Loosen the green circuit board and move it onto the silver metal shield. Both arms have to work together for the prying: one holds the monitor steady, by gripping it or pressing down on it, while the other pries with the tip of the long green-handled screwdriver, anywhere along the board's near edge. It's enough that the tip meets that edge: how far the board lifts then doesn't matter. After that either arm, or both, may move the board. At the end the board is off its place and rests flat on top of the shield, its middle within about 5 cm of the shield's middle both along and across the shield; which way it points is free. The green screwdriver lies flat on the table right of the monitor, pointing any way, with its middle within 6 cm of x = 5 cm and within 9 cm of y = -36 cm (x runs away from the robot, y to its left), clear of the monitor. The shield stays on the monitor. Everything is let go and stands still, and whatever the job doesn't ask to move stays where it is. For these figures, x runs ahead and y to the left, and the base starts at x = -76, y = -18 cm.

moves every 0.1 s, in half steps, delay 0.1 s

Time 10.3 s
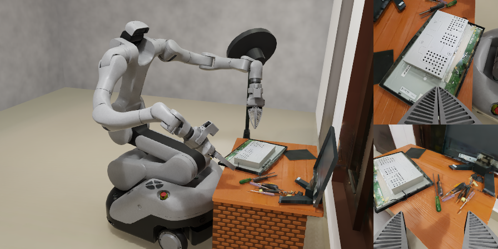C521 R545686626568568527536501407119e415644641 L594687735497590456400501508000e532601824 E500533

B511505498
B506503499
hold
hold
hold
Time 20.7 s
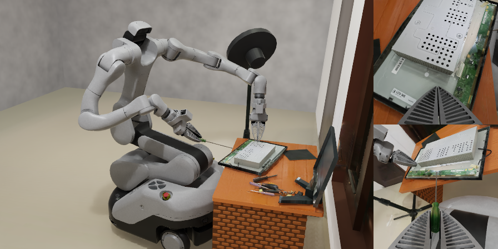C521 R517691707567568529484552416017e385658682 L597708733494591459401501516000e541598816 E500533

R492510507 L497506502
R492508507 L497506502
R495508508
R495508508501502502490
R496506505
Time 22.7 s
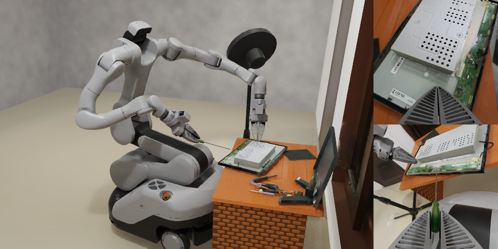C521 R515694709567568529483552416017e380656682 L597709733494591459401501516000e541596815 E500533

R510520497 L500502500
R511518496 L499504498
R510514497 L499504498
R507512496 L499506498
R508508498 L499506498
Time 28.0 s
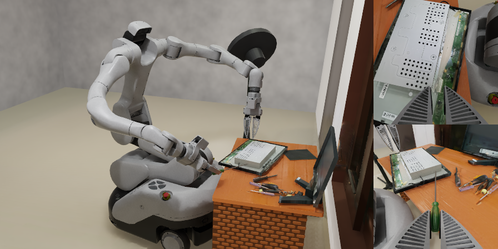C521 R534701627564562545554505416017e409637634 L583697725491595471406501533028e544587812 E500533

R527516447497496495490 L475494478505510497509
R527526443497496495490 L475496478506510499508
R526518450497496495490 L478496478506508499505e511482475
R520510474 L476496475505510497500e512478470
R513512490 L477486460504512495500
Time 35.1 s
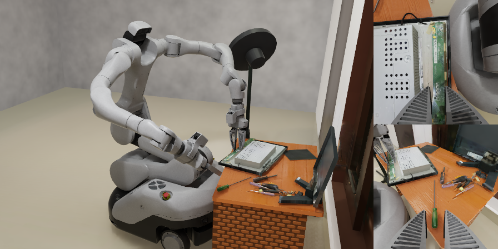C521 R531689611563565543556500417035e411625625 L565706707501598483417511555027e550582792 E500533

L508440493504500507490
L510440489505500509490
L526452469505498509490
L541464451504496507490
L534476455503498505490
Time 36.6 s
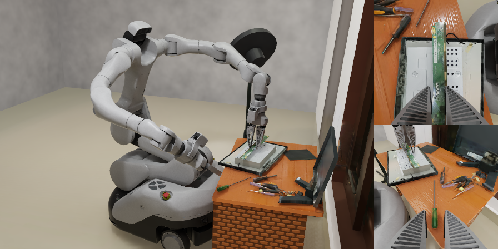C521 R531689611563565543556500417035e411625625 L583695686493599488414500551027e546577759 E500533

L501516497
L500516500e497496490
L501512502e498492492
L504502495
L504506495
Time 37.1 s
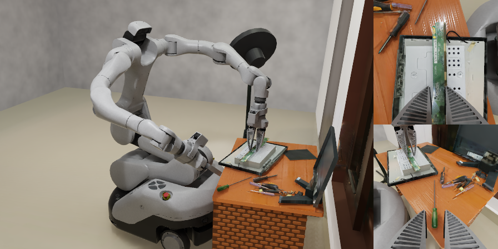C521 R531689611563565543556500417035e411625625 L583698686492599488414499551027e545578757 E500533

L501508497
L497510499
L498510501
L498508501
L500506500e498494497
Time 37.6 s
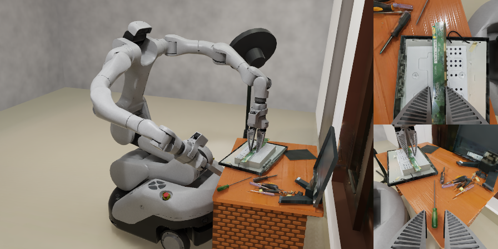C521 R531689611563565543556500417035e411625625 L583698685493599488414500551027e544578756 E500533

L500504500e498494497
L504498495
L501500497
hold
hold
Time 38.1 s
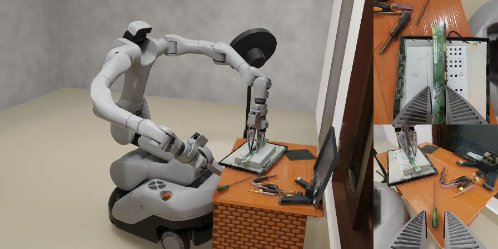C521 R531689611563565543556500417035e411625625 L583699685493599488414500551027e544578756 E500533

hold
hold
hold
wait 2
L500500500500500500519
L500500500500500500519
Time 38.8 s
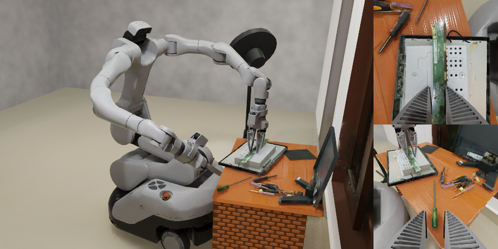C521 R531689611563565543556500417035e411625625 L583699686493599488414500551027e544578755 E500533

L500500500500500500518
L500500500500500500505
hold
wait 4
L499476505
L499452510
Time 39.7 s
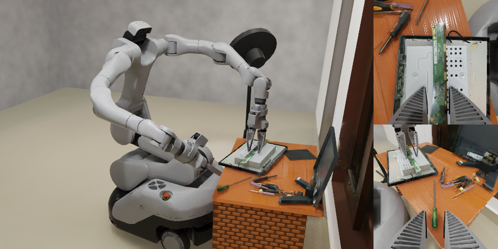C521 R531689611563565543556500417035e411625625 L583698685493599488414500552044e544577756 E500533

L506438526
L507436540
L510434557
L511432566
L509458543
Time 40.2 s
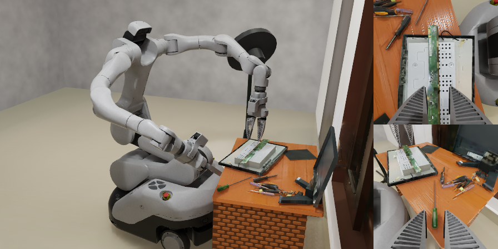C521 R531689611563565543556500417035e411625625 L584683696493599488415500552044e547567767 E500533

L505484516e499480514
L499498505e497490499
L502494496
L500498496
hold
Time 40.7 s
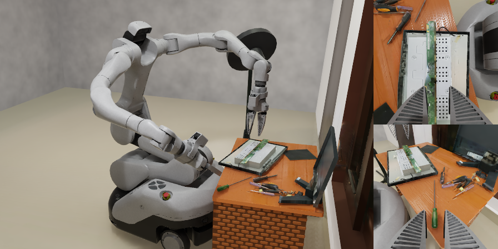C521 R531689611563565543556500417035e411625625 L585680698493599488414500551044e547564771 E500533

hold
hold
hold
hold
hold
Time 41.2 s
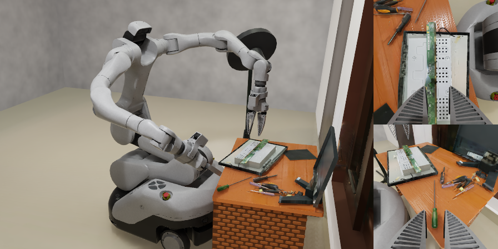C521 R531689611563565543556500417035e411625625 L585680698493599488414500551044e547564771 E500533

hold
hold
hold
hold
hold
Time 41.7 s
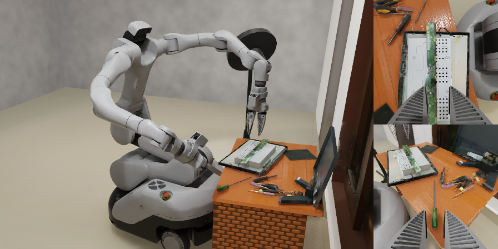C521 R531689611563565543556500417035e411625625 L585680698493599488414500551044e547564771 E500533

hold
hold
hold
hold
hold
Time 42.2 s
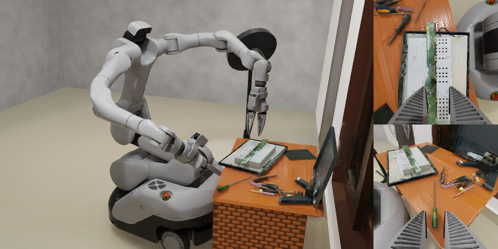C521 R531689611563565543556500417035e411625625 L585680698493599488414500551044e547564771 E500533

done
